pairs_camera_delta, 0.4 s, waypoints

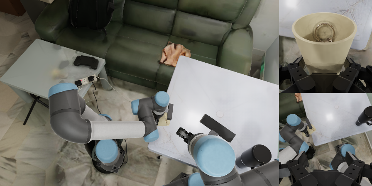R 186 166 707, 13 14 98, 80 57 -19, 85. L 99 160 1323, -6 47 88, -17 87 -47, 79. Camera 1645, 0 -47 -88

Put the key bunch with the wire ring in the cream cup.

R: position x=-1 y=+1 z=-1 rotation rx=+0.4 ry=-0.2 rz=-0.7 grip=+1 | L: position x=+134 y=+26 z=-6 rotation rx=-4.4 ry=+14.2 rz=-4.7 grip=-31
